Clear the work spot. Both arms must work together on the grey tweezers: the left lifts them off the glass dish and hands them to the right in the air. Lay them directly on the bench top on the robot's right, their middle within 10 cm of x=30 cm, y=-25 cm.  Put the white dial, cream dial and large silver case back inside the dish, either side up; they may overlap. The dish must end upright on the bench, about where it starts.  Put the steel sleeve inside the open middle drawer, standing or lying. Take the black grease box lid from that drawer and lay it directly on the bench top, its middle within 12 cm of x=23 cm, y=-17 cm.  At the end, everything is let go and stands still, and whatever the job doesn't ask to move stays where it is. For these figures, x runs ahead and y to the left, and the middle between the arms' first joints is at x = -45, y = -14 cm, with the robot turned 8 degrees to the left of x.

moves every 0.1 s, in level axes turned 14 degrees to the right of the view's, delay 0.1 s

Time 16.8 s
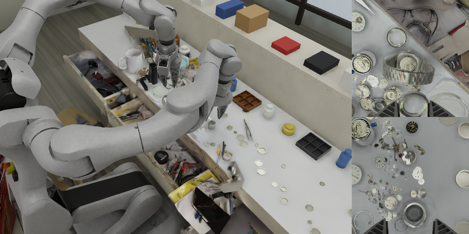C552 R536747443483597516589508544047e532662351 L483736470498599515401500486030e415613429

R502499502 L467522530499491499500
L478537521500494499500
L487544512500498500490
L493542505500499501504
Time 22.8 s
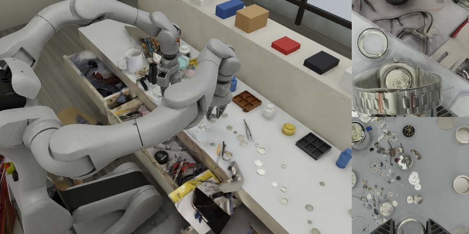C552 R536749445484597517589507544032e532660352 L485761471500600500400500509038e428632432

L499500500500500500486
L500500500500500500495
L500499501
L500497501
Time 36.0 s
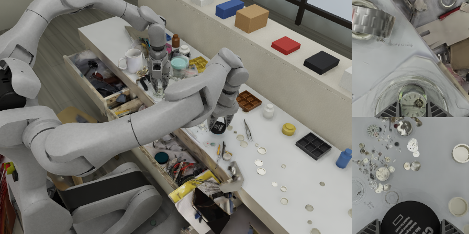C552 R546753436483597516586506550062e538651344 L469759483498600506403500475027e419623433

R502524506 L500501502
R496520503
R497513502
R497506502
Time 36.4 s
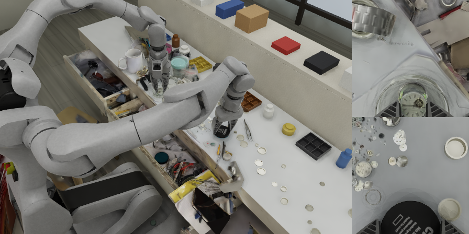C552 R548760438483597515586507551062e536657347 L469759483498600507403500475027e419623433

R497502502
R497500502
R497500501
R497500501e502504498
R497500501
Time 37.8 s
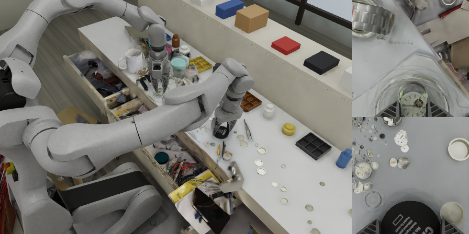C552 R547761438482597515585507552062e536659347 L469759483498600507403500475027e419623433

R500500500500500500512 L500500500500499500508
R500499500501500500509 L500499499
R500497500 L501497499
R501487500 L501488499
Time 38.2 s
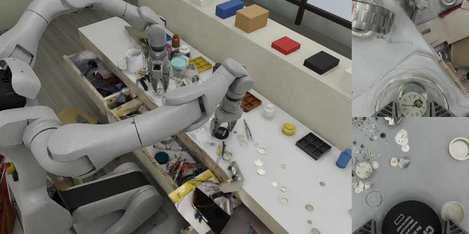C552 R547761438482597516585507552072e536658347 L469759483498600507403500474035e419623433

R501479500 L500479500
R502461498 L501461499
R503447496 L502447498
R505454498 L503454499e486479494
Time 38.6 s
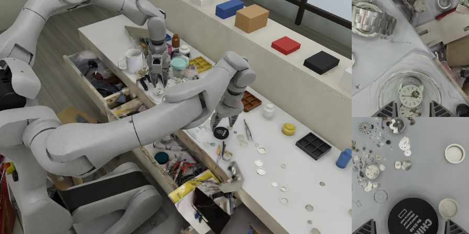C552 R547750437481597516585508552072e537653345 L469749483498600507404499474035e417619431

R505469498 L502468500e490486496
R504486498 L498486501
R503496499 L499494500
R502500499
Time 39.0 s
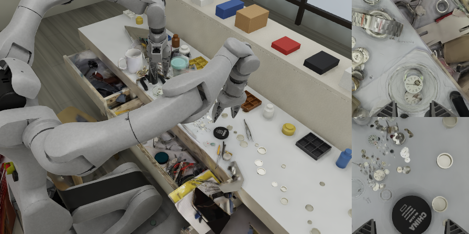C552 R547740437482597516585507552072e537647344 L470738483498600507403500474035e414613430

R502500499
R502500499
R502500499
hold
hold
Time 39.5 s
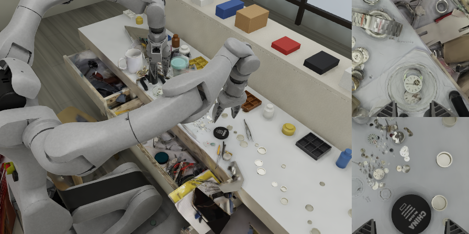C552 R548740436482597516585507552072e537647344 L470738483498600507403500474035e414613430

hold
hold
hold
hold
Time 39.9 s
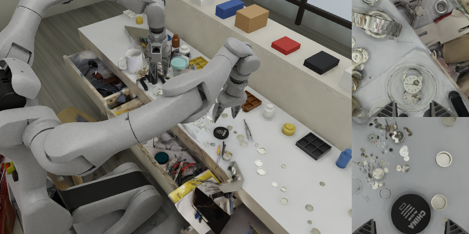C552 R548740436482597516585507552072e537646344 L469738483498600507403500474035e414613430

hold
hold
hold
hold
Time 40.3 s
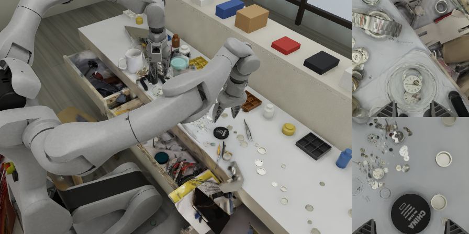C552 R548740436482597516585507552072e537646344 L469738483498600507403500474035e414613430

hold
hold
hold
hold
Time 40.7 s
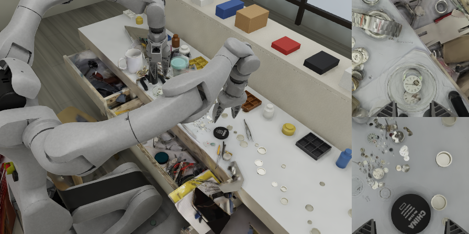C552 R548740436482597516585507552072e537646344 L469738483498600507403500474035e414613430

done
